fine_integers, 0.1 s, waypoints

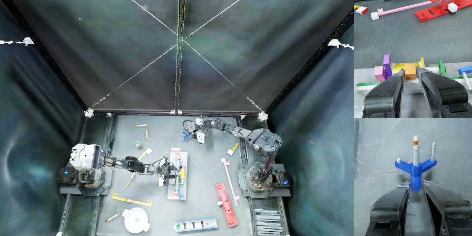R 258 -84 49, 0 59 -80, 100 4 3, 13. L 17 -15 90, 0 -91 -41, -100 4 -9, 13. Camera -219 19 1244, 45 -2 -89, 1 -100 2
25780,-8364,4868,-18137,-19086,-6296,1316,1718,-1532,9026,14553,-15998,10312,1346

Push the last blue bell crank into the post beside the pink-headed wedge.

25922,-11231,6006,-19927,-21348,-5164,0,1696,-1539,9049,14551,-16001,10313,0
